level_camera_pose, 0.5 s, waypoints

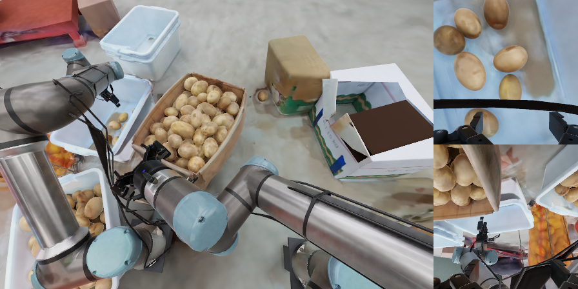R -246 424 168, -72 47 52, -59 0 -81, 88. L -635 777 663, 0 100 -1, -86 1 50, 83. Camera 933, -3 90 44, 100 4 0
R438606292428547552441500419088 L341694416500600499414501550083

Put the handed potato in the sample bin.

L341657416500600499414500550087
